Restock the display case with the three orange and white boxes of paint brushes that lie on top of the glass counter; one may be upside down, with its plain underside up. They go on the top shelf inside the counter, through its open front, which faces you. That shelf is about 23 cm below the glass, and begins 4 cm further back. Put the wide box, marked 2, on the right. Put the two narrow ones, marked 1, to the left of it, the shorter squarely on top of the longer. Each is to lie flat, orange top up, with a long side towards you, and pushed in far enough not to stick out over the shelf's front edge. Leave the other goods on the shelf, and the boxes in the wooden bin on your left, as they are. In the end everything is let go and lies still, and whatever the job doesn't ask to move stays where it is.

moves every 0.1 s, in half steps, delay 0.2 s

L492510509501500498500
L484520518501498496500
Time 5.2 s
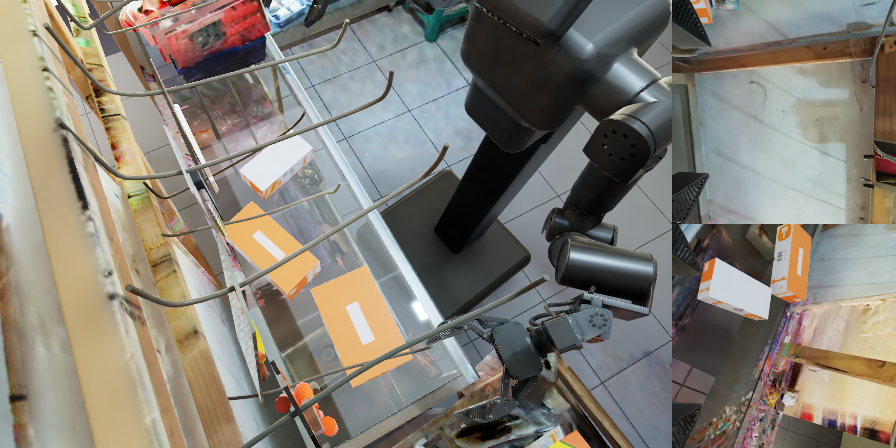C567 R473681446455557431416500555103e563693491 L538681258409526469468501595103e627711334

L465546541504496490500
L449564559507496485500e507504522
L434580580510498482500e503504524
L430586585509496481500
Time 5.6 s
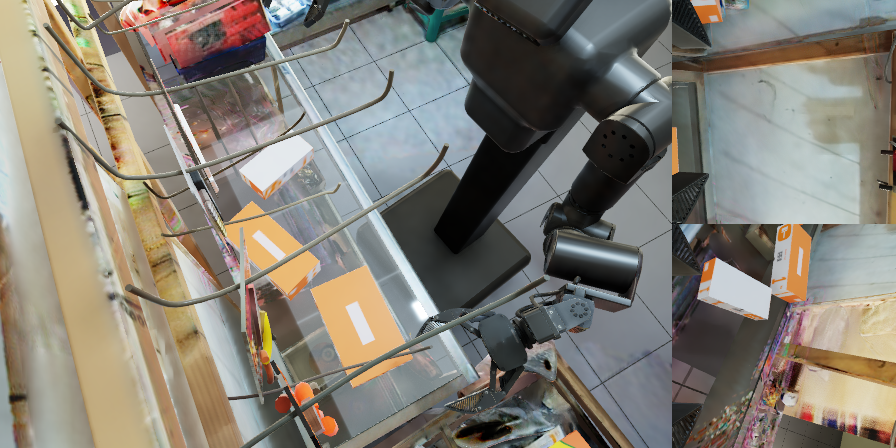C567 R473681446455557431416500555103e563693491 L533687262411531466465501594103e627711337

L427586588510498482500
L427584588510498482500
L440568570507498485500
L448552561508500491500e475500513
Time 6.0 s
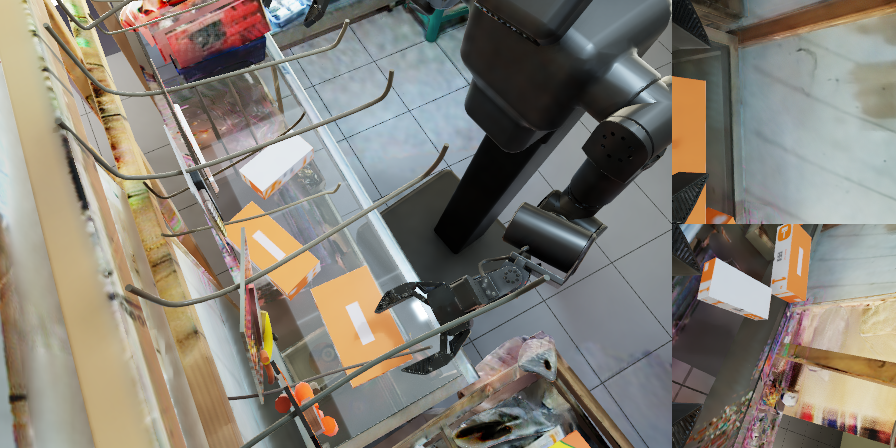C567 R473681446455557431416500555103e563693491 L521705276418545464460501592103e625712343

L467534538505498494500e486500501
L480522523502500494500
L489508509
L493502505
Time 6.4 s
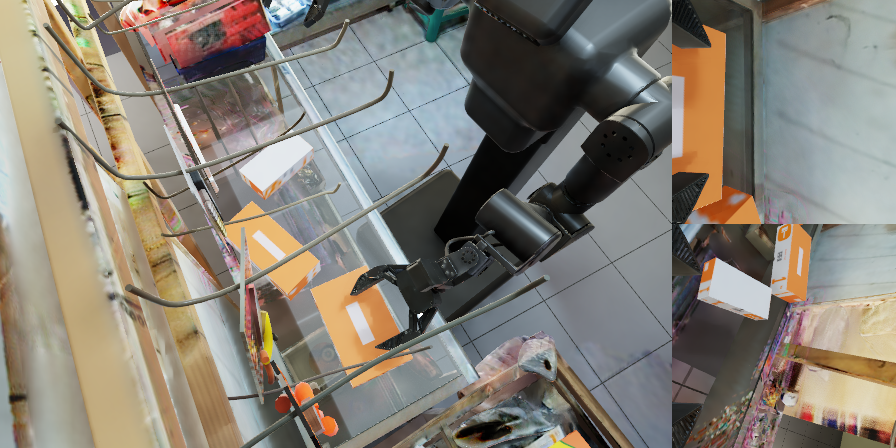C567 R473681446455557431416500555103e563693491 L512715286422552465459500591103e621712347

hold
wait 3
L488504495501500498500
L477512490501500496500
L450526478504500490500
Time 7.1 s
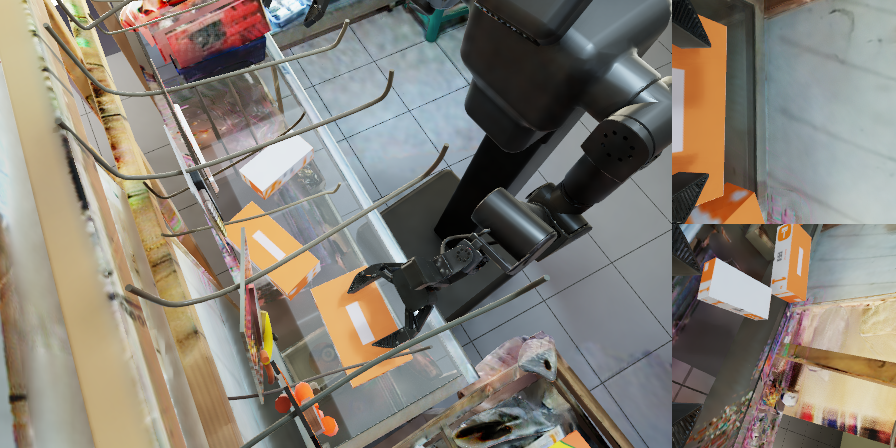C567 R473681446455557431416500555103e563693491 L511716287423553465459500591103e619712346

L431536470506500487500
L419536465507502485500
L419540465507502482500e418466432
L433538471509500481500e426462436
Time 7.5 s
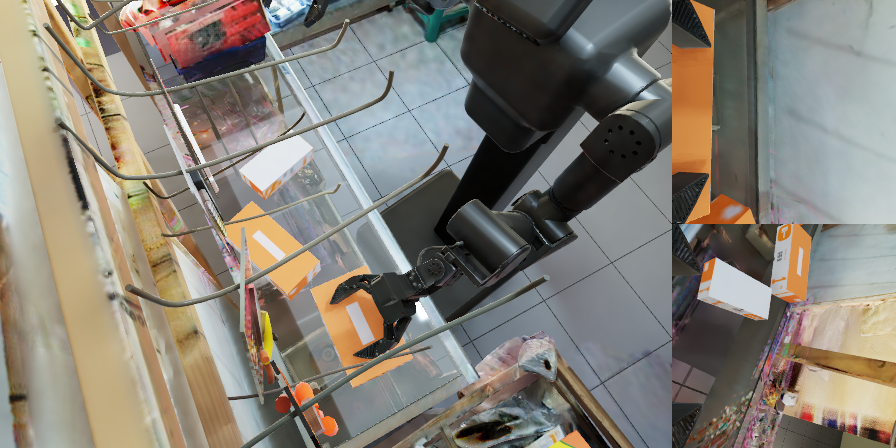C567 R473681446455557431416500555103e563693491 L501723283428561467459500591103e608710340

L454542471508500478500
L478530489506500484500
L495516503504498493500
L523504528500498500500
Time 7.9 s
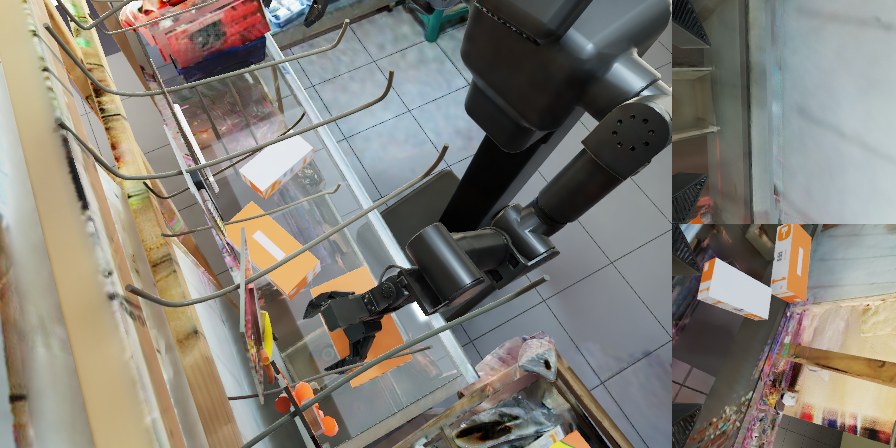C567 R473681446455557431416500555103e563693491 L490732278437572472459500591104e596704331

L550502546499496504500
L568510556499496504500
L575518560500496503500e580534545
L581520557502498501500e587530543
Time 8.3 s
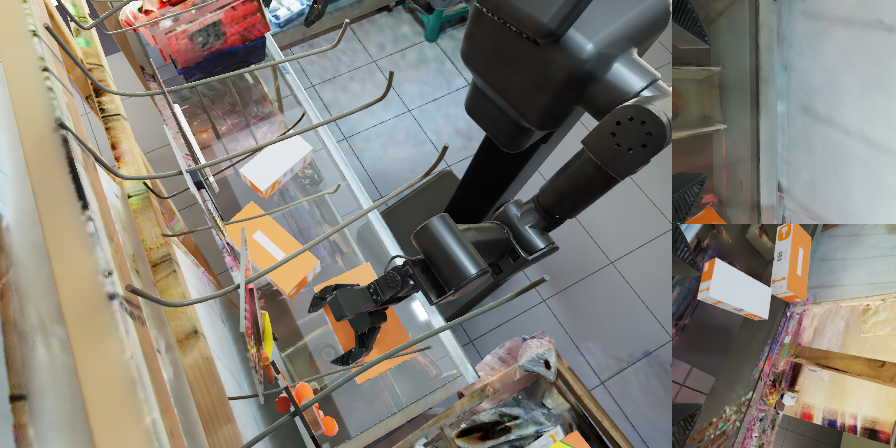C567 R473681446455557431416500555103e563693491 L494730282436570469457501590104e599706335

L587520546499498502500
L585520542499498502500
L581522544500498500500
L568524535
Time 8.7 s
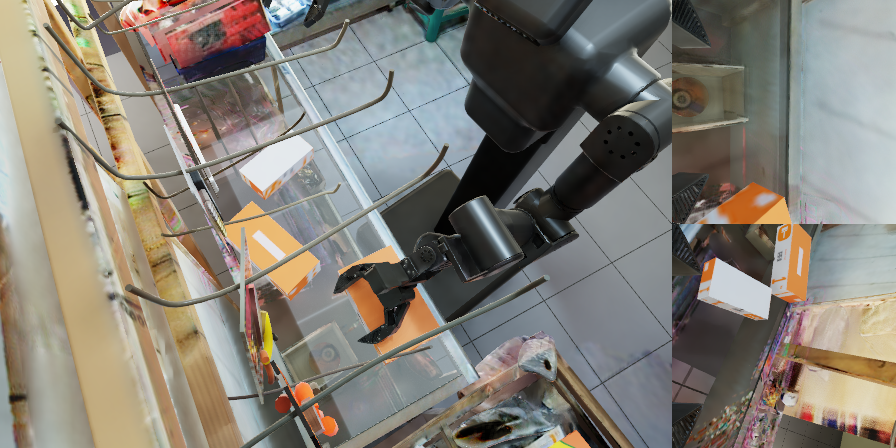C567 R473681446455557431416500555103e563693491 L508730292433566467456500590104e613711343

L554526526503500497500e566500515
L541524520e557498502
L539524510501500496500
L523512504500500497500
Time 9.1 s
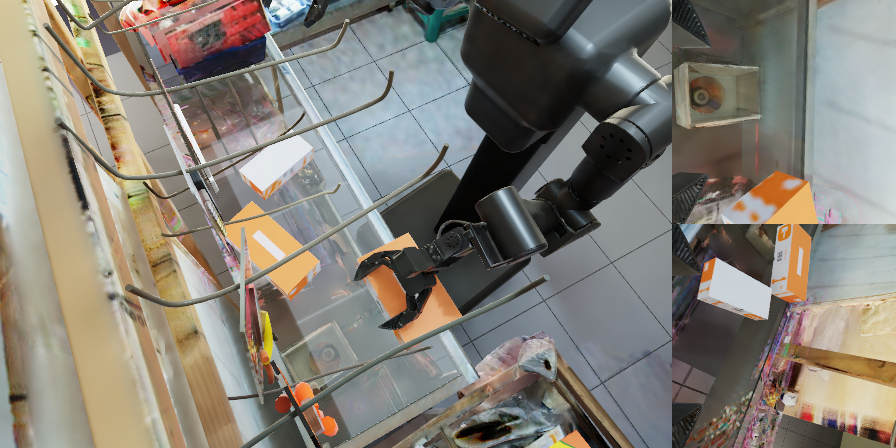C567 R473681446455557431416500555103e563693491 L517729298431564466455499589104e626712349

L510502498500500497500
L516468503494504513500
L526434507489508531500e613482495
L570446523509500532500e639468538
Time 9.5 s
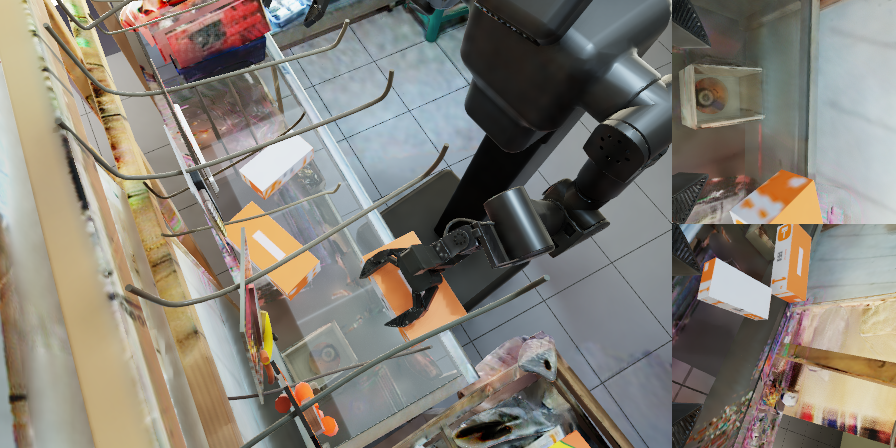C567 R473681446455557431416500555103e563693491 L519727299429561466456499590104e632712350

L607474526527492526500
L624480533543486527500
L635488537552484526500
L634492529557482528500e621380607
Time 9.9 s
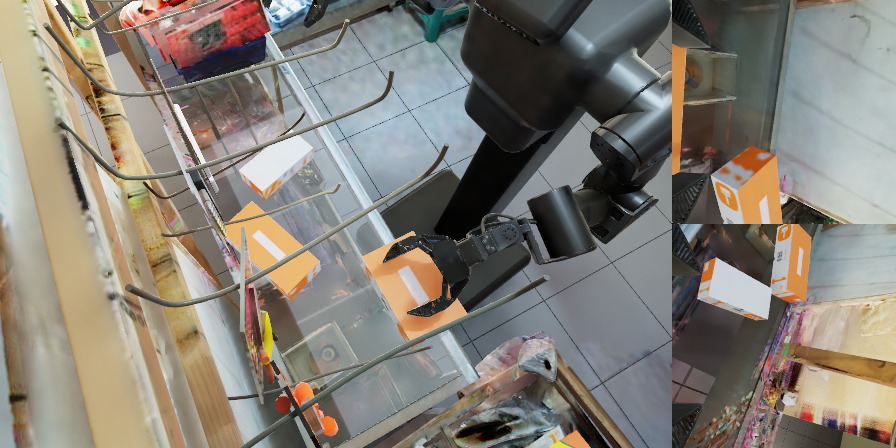C567 R473681446455557431416500555103e563693491 L531714304415544472459478589104e654704359

L635504524559484527500e629360571
L619528515557492526500
L597540513559496527500
L572548499558496531500e538462483
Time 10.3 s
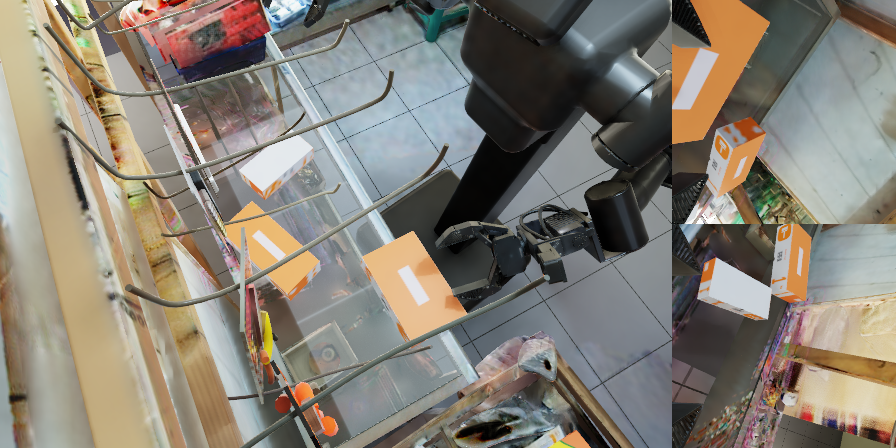C567 R473681446455557431416500555103e563693491 L553709311407530481465434567104e675685379

L555554492556498533500e536484452
L532570496553502527500
L514572496548500523500
L497564495540500521500e501530438
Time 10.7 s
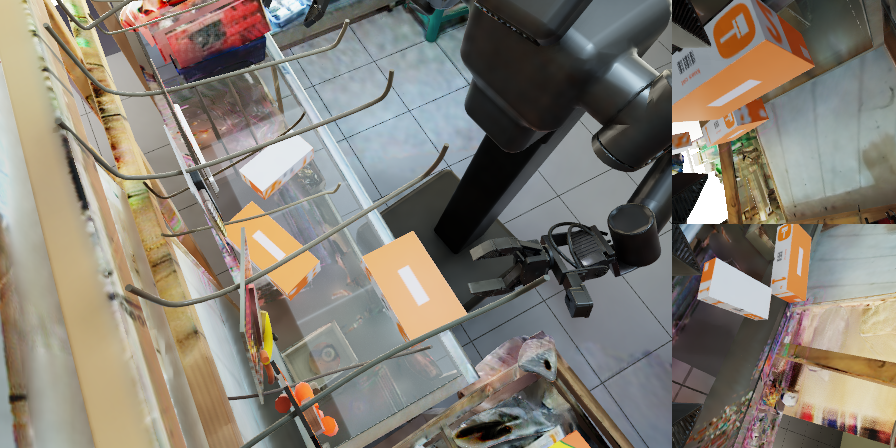C567 R473681446455557431416500555103e563693491 L566717312401513488484407532104e682678377

L491562492535500517500e502526433
L491548498523502510500
L493530499513500506500
L496510499507500504500e504502477
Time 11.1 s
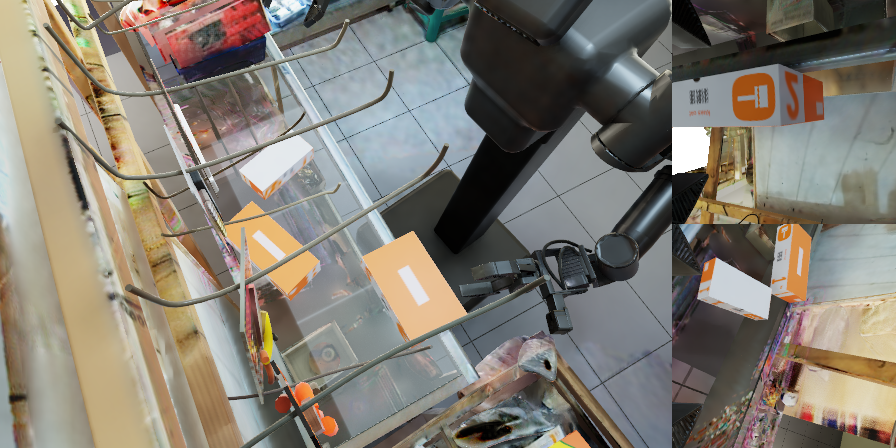C567 R473681446455557431416500555103e563693491 L567730311401502489498400505104e682683366

L497502500e509496481
hold
hold
hold
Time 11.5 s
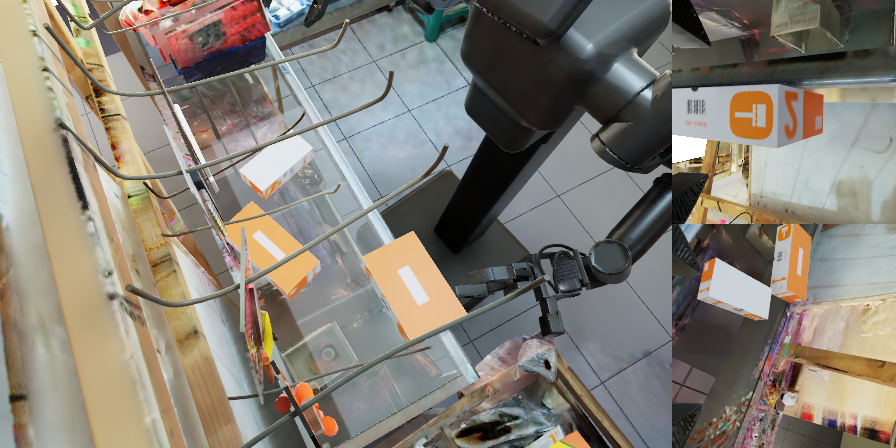C567 R473681446455557431416500555103e563693491 L566732310401500489500400500104e682684363

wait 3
R498502487499498502500 L490500499500500500485
R495504475496498502500 L480498499500498500485
R490506441490496505500 L464492496499498502488
R484508415486492507500 L456492493500496503495e493514481
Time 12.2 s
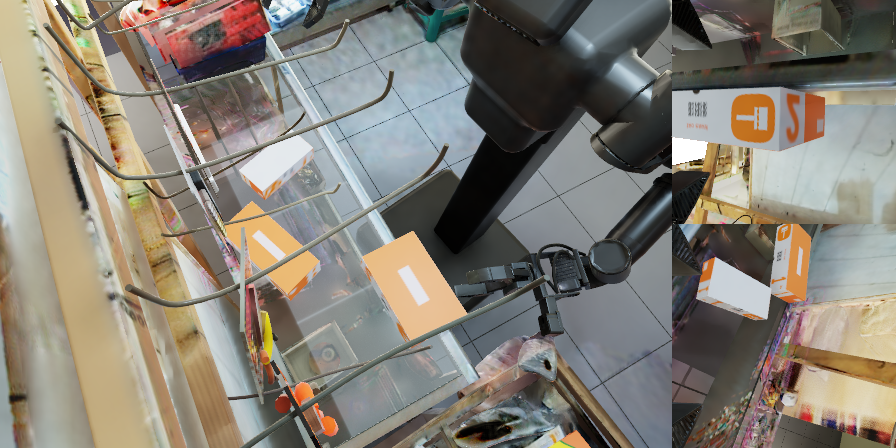C567 R472682444455556431416499555103e563694490 L565733311401501489499400500098e682685362

R483512388482488508500e490534454 L463490494500498503460e498508475
R481512375481488510500e493534447 L473494503499502502460
R485516371482490508500 L487496500499500502460
R485518368482490508500 L494498498500500500473
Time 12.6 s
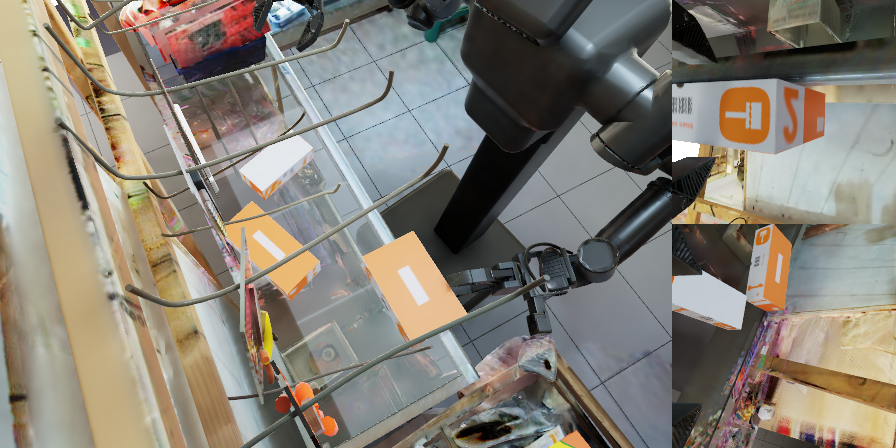C567 R468684427455547424414500551103e561700482 L558732310401500488500400500073e680687360

R488520368485492505500 L498500499500500500483e510492482
R491526370487496502500 L498500499500500500483e510492479
R495526369493498502500e486512467 L500500503500500500484
R498530368496502499500e480510472
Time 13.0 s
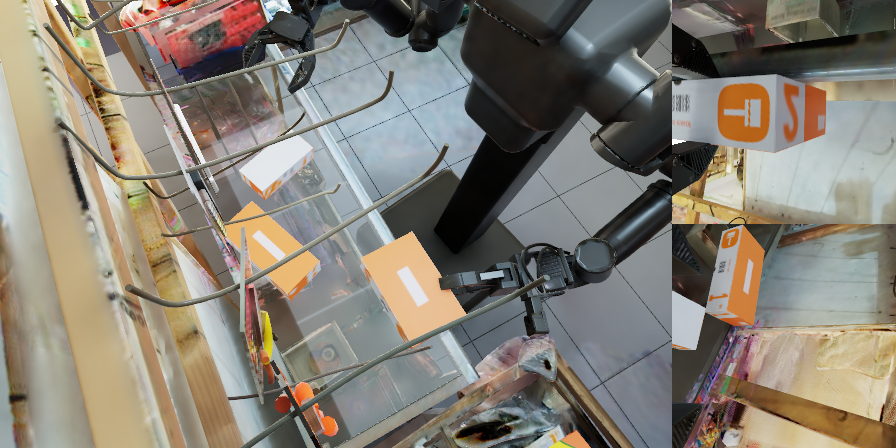C567 R464688402455536418412500548103e560706471 L557731309401500487500400500054e680687359

R501534371500504497500 L502494501
R503536371500504497500 L503488503
R507536369504508495500 L504482501e516484487
R512538370507512492500e462512428 L504478501e517482486
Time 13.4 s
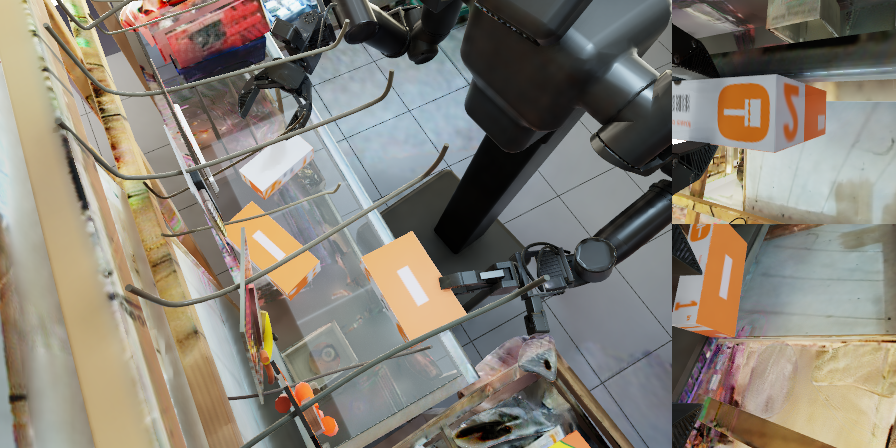C567 R462695377451535420415500552103e556708463 L557731310401500487500400500054e681686358

R514534367507512492500e461508414 L502482501
R515540370511514491500 L499490502
R515536376511514491500 L497492497
R515528378509512492500 L497490497
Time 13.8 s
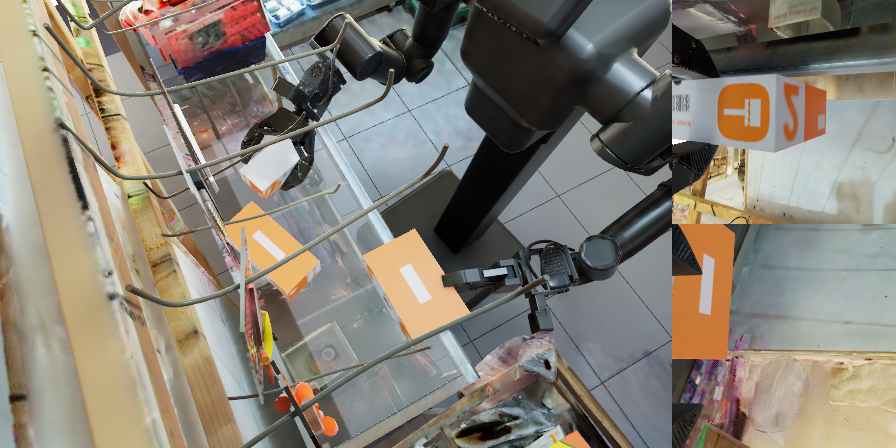C567 R462705354444543429422501562103e550710448 L559730310401501488499400500054e683683357

R510526403508512494500 L497490497
R504520425507510495500 L497490497
R501512453505506497500 L497492497
R501506469504504498500 L498496499
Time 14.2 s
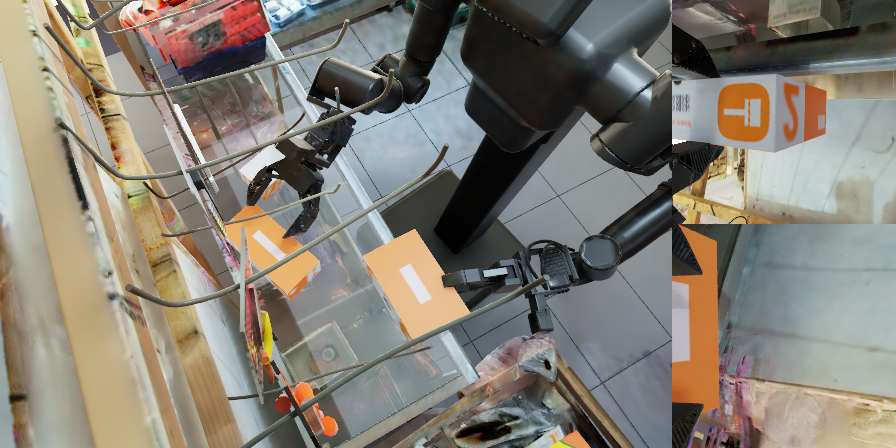C567 R464712333440551439429500570103e545709431 L558729310401501487499400500054e683683357

R500502484
R501500493
hold
hold
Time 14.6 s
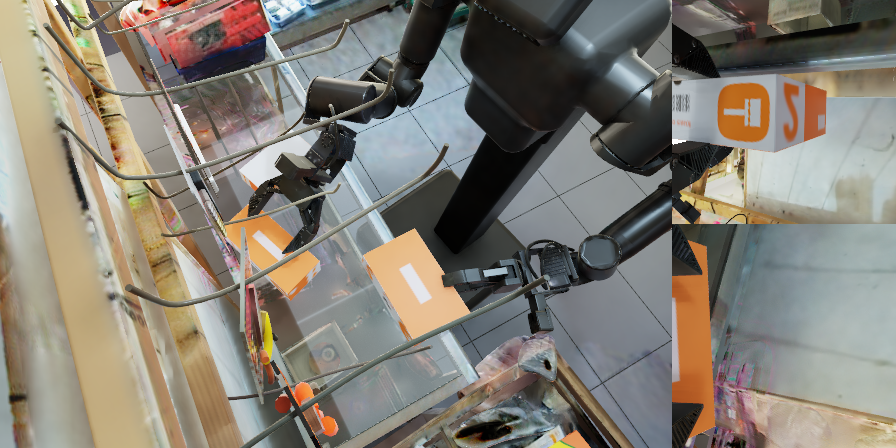C567 R464713328439553442431500572103e540707427 L558729310401500487500400500054e684683357

R491506489504498495469 L508498509
R484512481509496489469 L514498520
R461520466519494482473 L536502547
R445530450527494475487 L553504567
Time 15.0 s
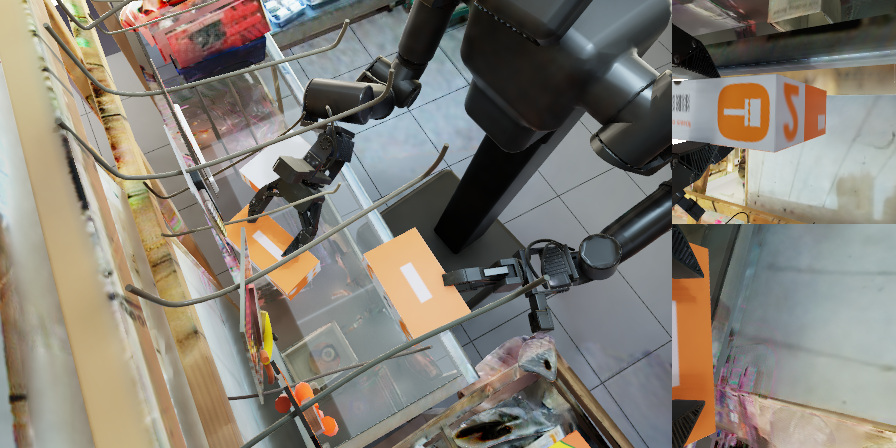C567 R464715326441556442430500571092e537706425 L559728311401500488500400500054e684682358

R440530453527496478500 L566508583503502497490
R449534461523498480500 L570508587e531430540
R470538474519502484500 L567516587
R479532482513504491500 L560526589
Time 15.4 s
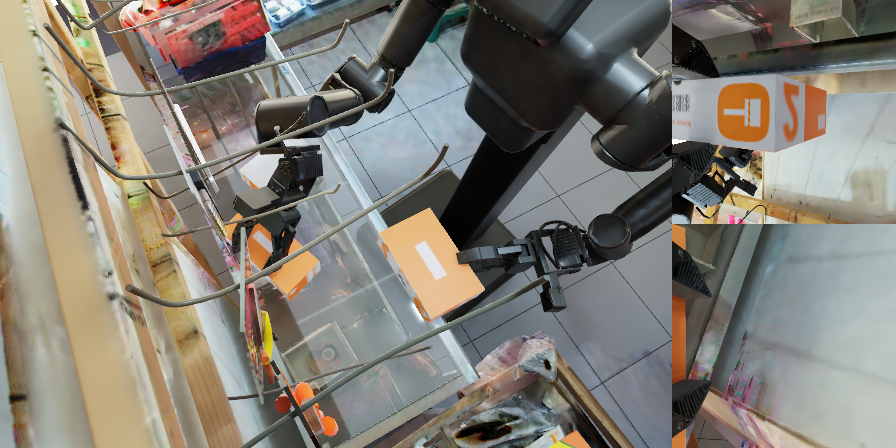C567 R456723318454574451427500568072e521694414 L569728324401499489501400502054e688674365

R511516509505516497500 L531560574
R537502534499530502500 L504590559e479540503
R559508548496534502500 L481602547e467568490
R568516553496534502500 L472604547
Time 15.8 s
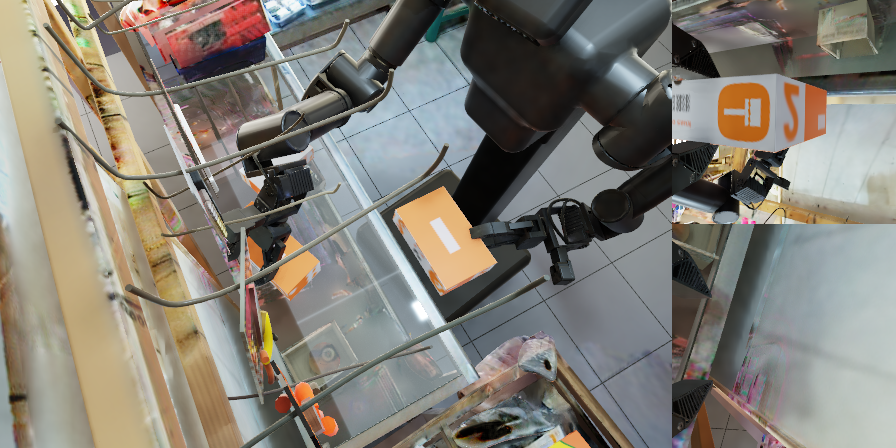C567 R454727317454579460434499575072e516689410 L577736340401500489500400501054e689669372

R577516548497524503500 L459600547
R581516544499516502500 L445594545
R582514539499508502500 L418570546e433574498
R585512536497502503500 L398548544e433566495
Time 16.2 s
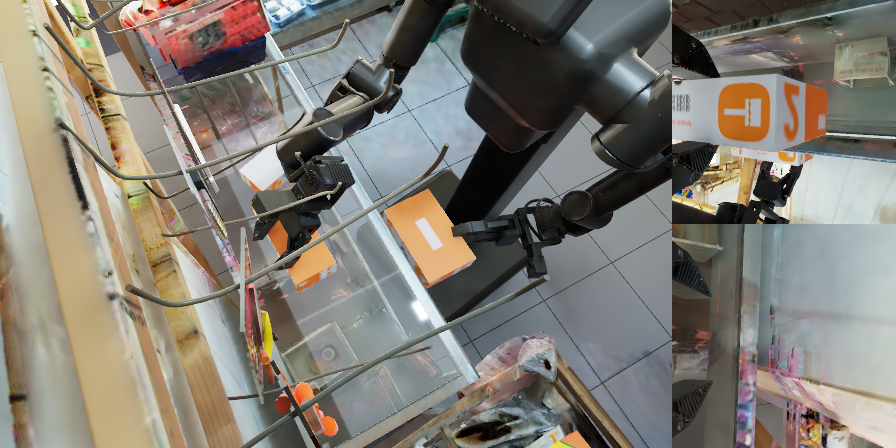C567 R466726327443577470452499588072e527700418 L572756350401501489499400501054e680682372

R586510535497500503500e533528563 L389534549
R585512536497500503500e523522568 L389532549
R579512540500498506500 L387532545
R582512539500498503500 L385532544e410550497
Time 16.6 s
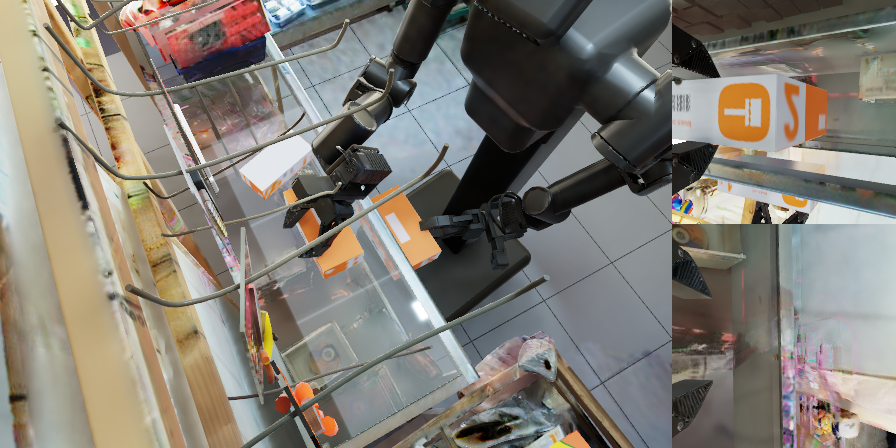C567 R481726334440574469455501590072e537706427 L554767359401501489499400501054e666695373

R576510537500498503500 L392534533503502500490e414546484
R571510535499498504500 L394534530503504497490
R559508527 L403534514504500495490
R550510522 L408532515504502495490
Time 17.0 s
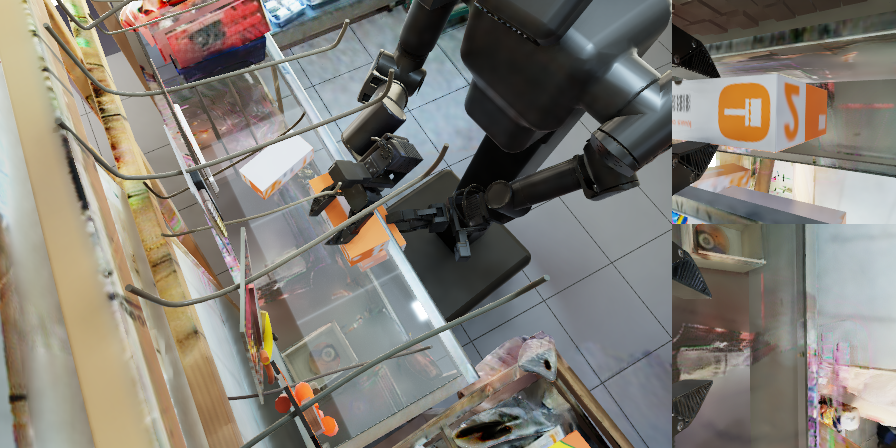C567 R495726341437571469455500590072e544710437 L534775366401502488498400499054e649704372

R541508520500500500500 L431532512
R540508521500500503500 L451530511
R535510517 L474524509
R531510513 L484518510497506500490
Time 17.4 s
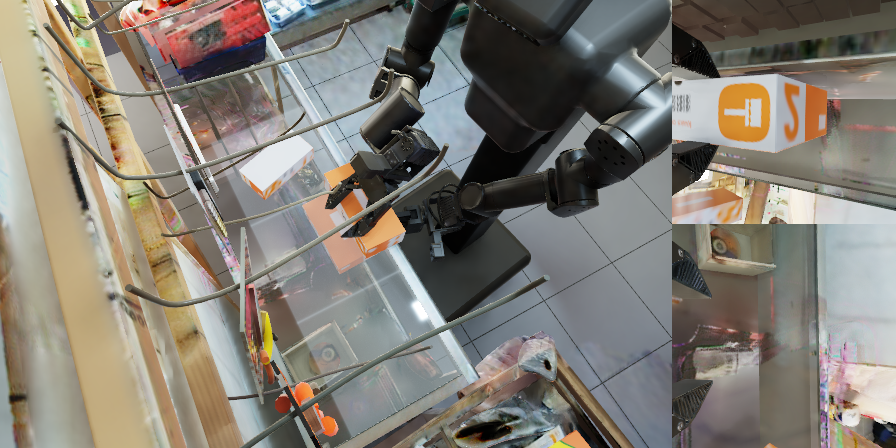C567 R503726345435569468456500590073e550711442 L520783367401506487495400496054e634710366

R519510509 L491510508498504499526
R512510505 L495506506498502499526
R507508504 L498502506500500500521
R507508504 L502508507501502498508
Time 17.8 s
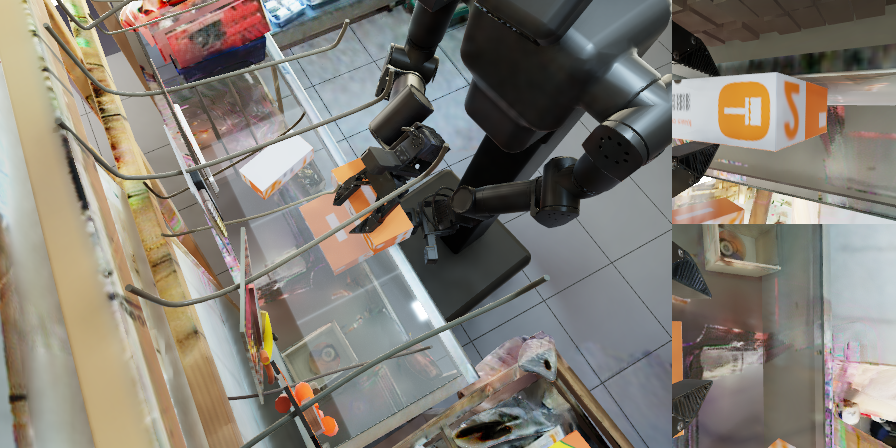C567 R507726347435569468456500590073e553711445 L517786367401505489495400497064e627711362

R507508504 L506506521500502494500
R506508502 L511506530499500492500
R506508502 L521504550502498489500
R506508502 L524502563502496486500
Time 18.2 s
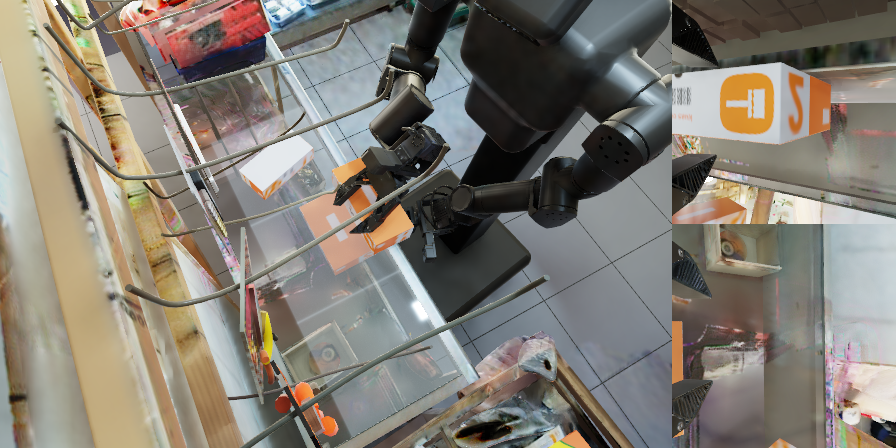C567 R507727347435569468455500589073e553711445 L517785369401506489494400498078e627711363

R504508501 L521500558502498489460
R504508501 L515500544502500491460
R504508501 L510504519501500493460
R504508501e516502500 L507506514501500493464
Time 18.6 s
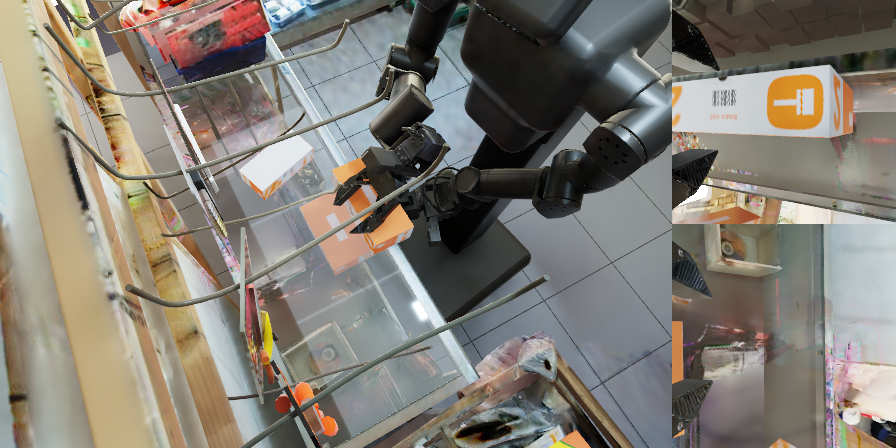C567 R507727347435569468455500589073e553711445 L520785377402513486487401498061e631710366

R504508501e517502502 L505508504500500494476
R506506502 L500506503500500497486e493504483
R506506502 L499506502500500497495e490506478
R506506502 L492500503
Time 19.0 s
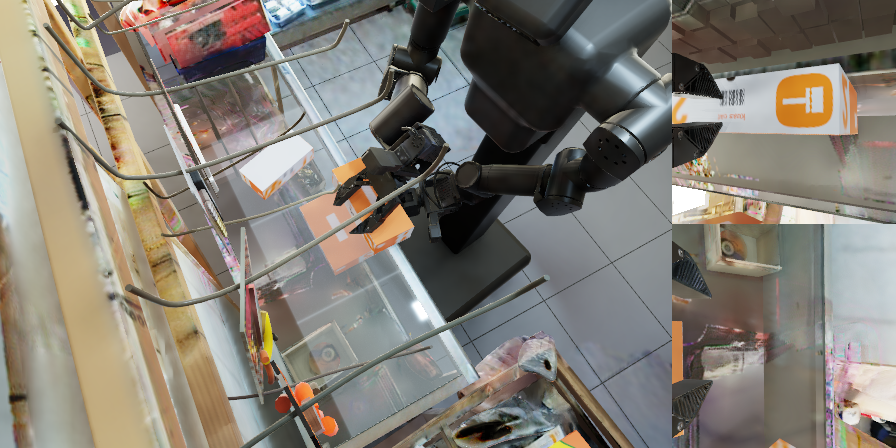C567 R507727347435569468455500589073e554711445 L520785379403517485484401497020e632710367

R504506501 L487502494
R503506503 L482506490
R503506503 L472506484
R504506501 L462504480
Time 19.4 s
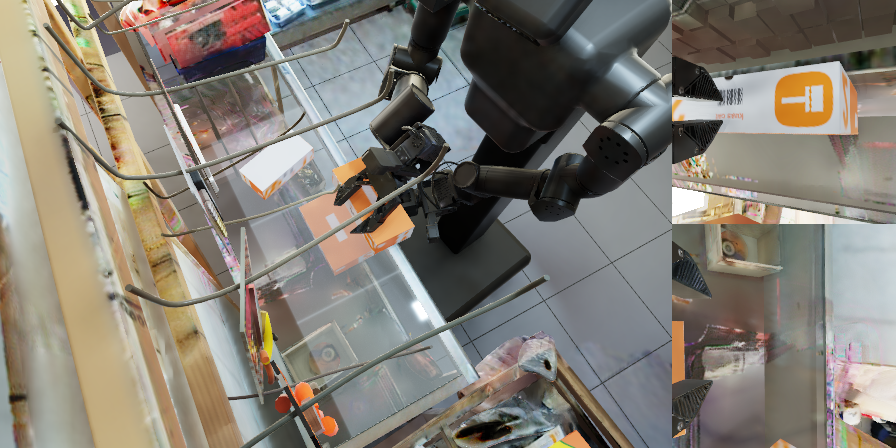C567 R507727347435569468455500589073e555711445 L518785378402517486483401498017e630711364

R504506501 L456502475
R504506501 L454502476e459504480
R503506503 L466502481e465502480
R503506503 L472498489
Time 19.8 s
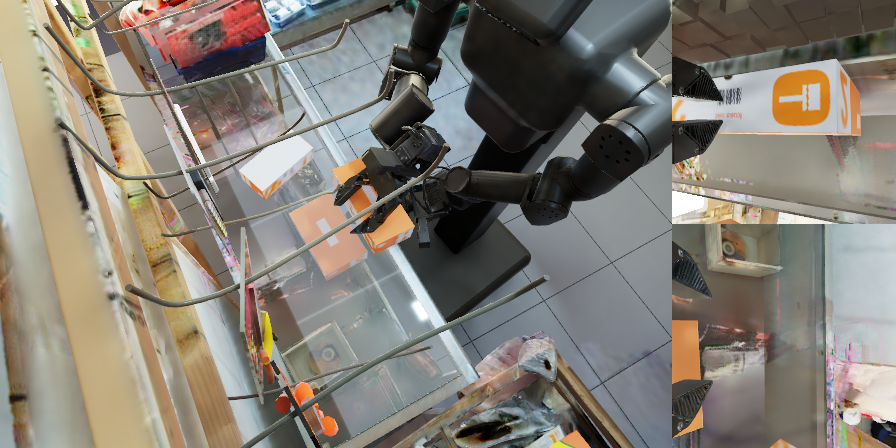C567 R507727347435569468455500589073e555711445 L511786374403518486483402497017e625711362

R504506501 L490502494
R504506501 L497504497
R503506503 L502504501
R503506503 L502504501
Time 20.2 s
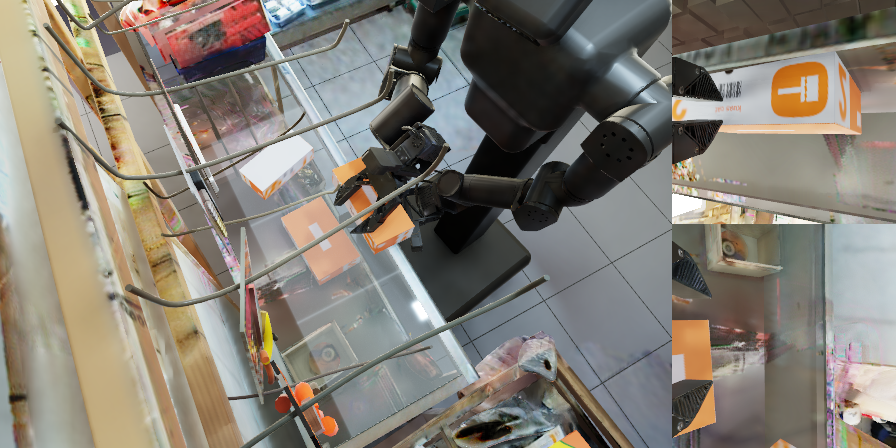C567 R507727347435569468455500589073e555711445 L507785372402517486483401498017e621712360

R504506501 L502504501
R504506501 L502504501
R503506503 L502504501
R503506503 L502504501
R504506501
R504506501
R503506503
R503506503
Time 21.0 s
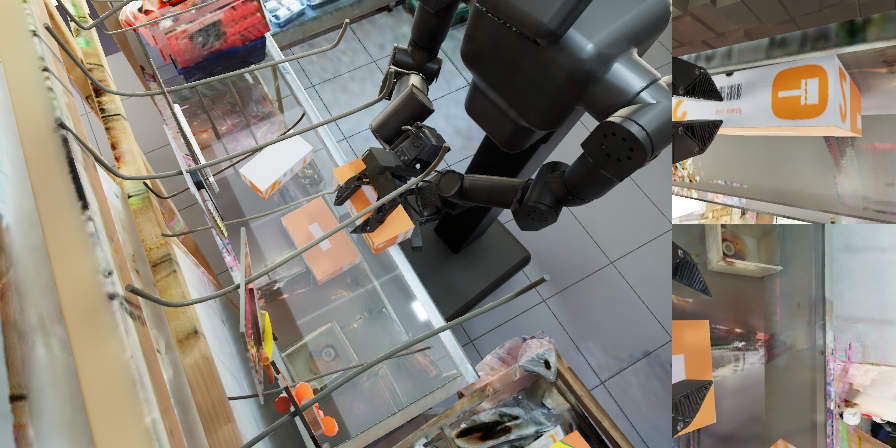C567 R507727347435569468455500589073e554711445 L507786372403517486483402498017e621712360

R504506501
R496496499500498500531 L512500505
R488486495499496502531 L523498510
R470456501491484513525 L556488512502500501540
R454428508483474525510 L582476510500500503540
R441442544489478522500 L605460498500500503540
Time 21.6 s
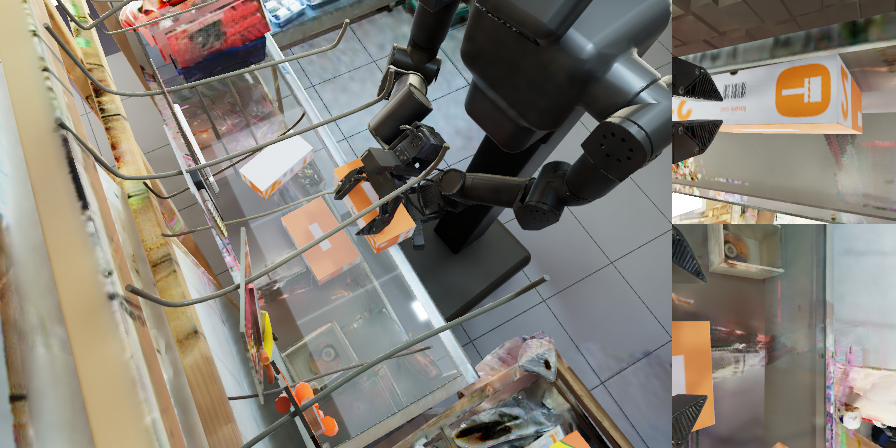C567 R507725346436568464452500587097e553711446 L509784373402516485484401498021e624711359

R436464569495484512500e466474595 L615442489499500504540
R432486594502488504500e483468602 L605422477499498507540
R429498610505492497500 L589408471499498507537
R425502617508494497500 L558392466501498508523
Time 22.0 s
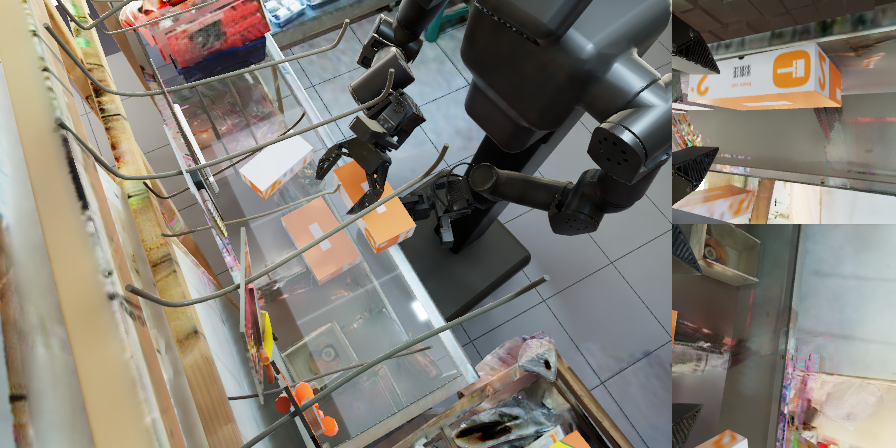C567 R497716354437559449438501578104e542706463 L527773371402511484489401499073e643709353

R421500616507496498500 L541386462499500510511
R429502610507494498500 L524386466499500510500
R434504604507494498500 L518396470499498507500e552468474
R447504586507496498500e511446560 L509412484e540474490
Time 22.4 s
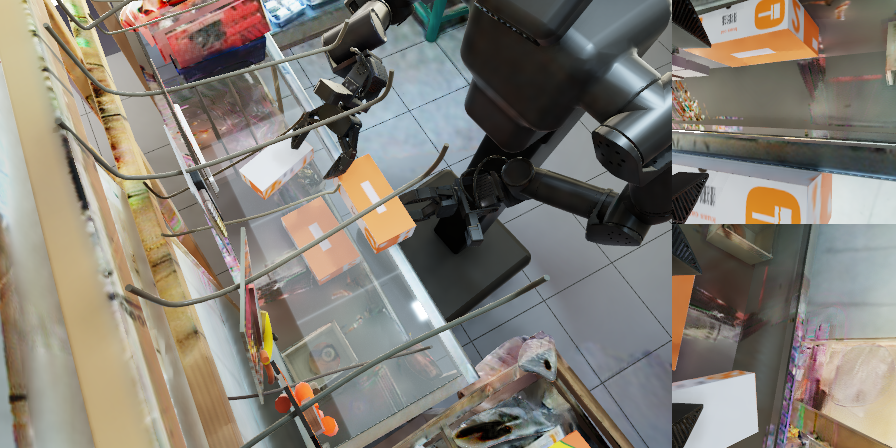C567 R484717375444563447432501573104e539694485 L537750364402504483496400499103e660703344

R456504573507498498500e514464539 L506432490500498503500
R471502546 L502454494
R478500531503500500500 L501474496
R490500515 L503488500
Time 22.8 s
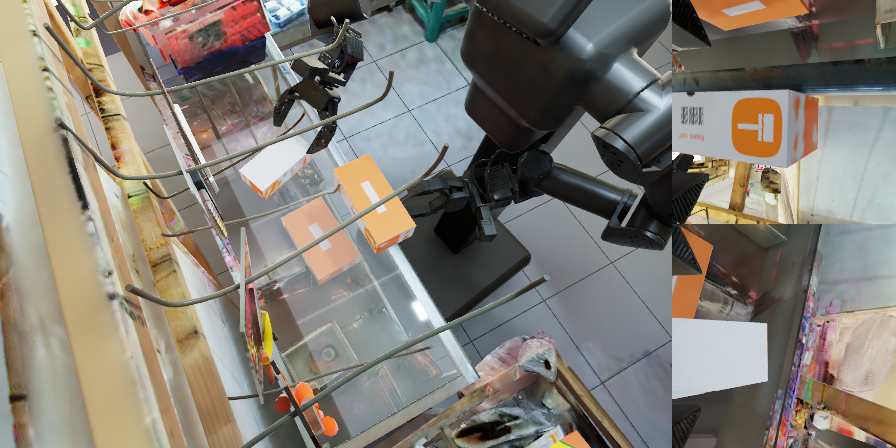C567 R474718390447566447429501571104e540684497 L538733361402500482500400500103e666699340

R493498508 L503496500
hold
hold
hold
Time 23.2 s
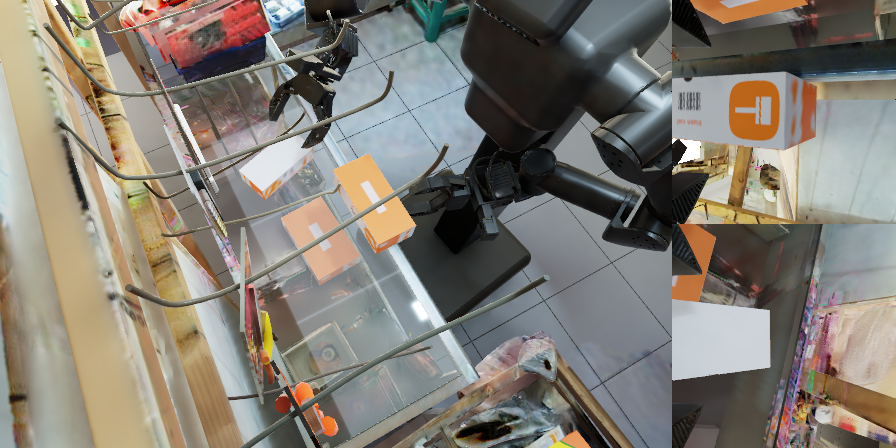C567 R472718393447567447429500571104e540682499 L538730360402500482500400500103e667698340

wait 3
R495512493503500497500 L494500500500500500491
R488526487507500495500 L490500499500500500491
R474546475509500492500 L486500498500500503493
R468562464509500489500 L484498497
R471558467507500492500 L483498496
R475548473 L484498497
